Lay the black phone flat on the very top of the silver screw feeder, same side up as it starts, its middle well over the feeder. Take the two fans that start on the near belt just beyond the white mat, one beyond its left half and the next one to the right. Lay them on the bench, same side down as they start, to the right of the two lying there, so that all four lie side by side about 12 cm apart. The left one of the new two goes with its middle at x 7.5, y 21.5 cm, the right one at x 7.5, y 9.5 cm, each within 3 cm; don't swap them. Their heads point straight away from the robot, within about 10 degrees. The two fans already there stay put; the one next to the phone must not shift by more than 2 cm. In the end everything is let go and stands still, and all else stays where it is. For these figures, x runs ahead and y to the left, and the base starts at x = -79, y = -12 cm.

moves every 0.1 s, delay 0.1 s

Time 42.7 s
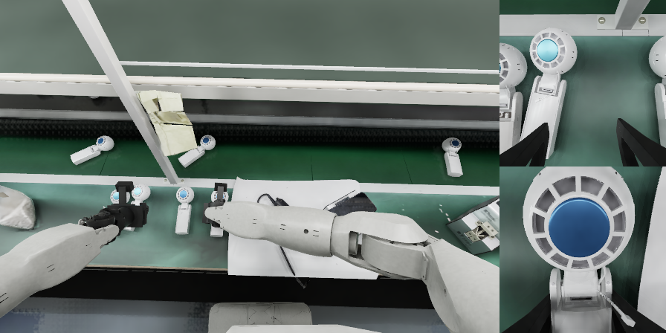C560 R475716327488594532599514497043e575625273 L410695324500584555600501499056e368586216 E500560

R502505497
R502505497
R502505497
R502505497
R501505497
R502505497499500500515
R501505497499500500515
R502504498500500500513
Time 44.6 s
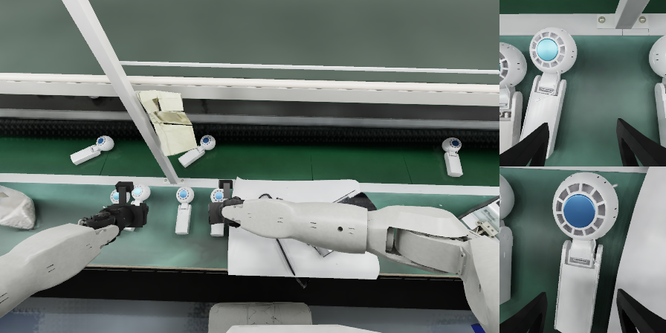C560 R481699322471590531595526515057e595621275 L410695324500584555600501499056e368586216 E500560

R520484494501497503500
R508493497
R501497498
R496499498
R496499499
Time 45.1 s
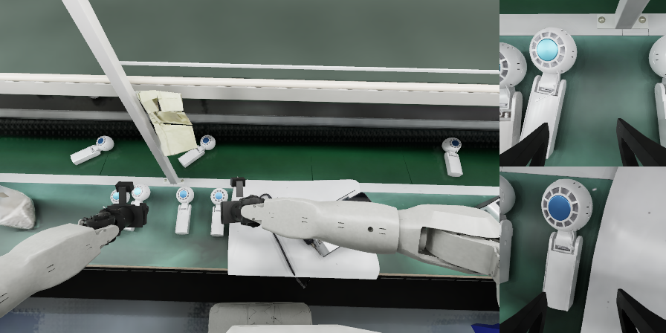C560 R487695321468589531595528517057e605617275 L410695324500584555600501499056e368586216 E500560

R497499499
R497500499
R498500499
hold
hold
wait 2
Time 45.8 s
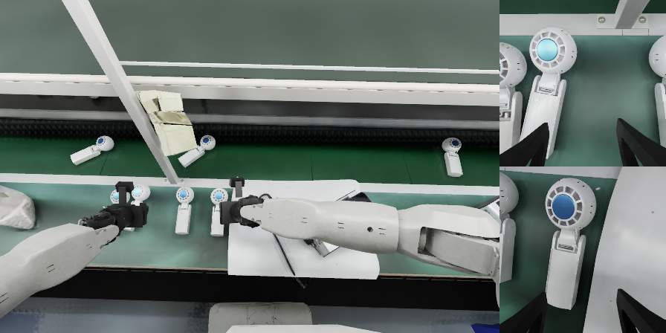C560 R487695321468589531594528517057e605618275 L410695324500584555600501499056e368586216 E500560

hold
hold
hold
hold
hold
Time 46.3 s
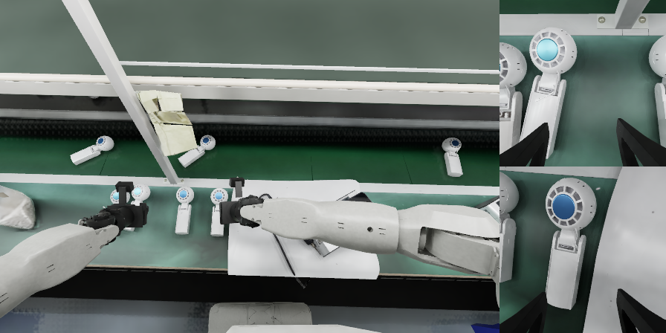C560 R487695321468589531594528517057e605618275 L410695324500584555600501499056e368586216 E500560

hold
hold
hold
hold
hold
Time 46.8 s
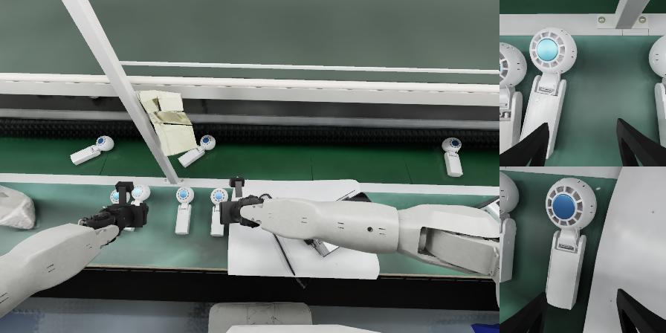C560 R487695321468589531594528517057e605618275 L410695324500584555600501499056e368586216 E500560

done
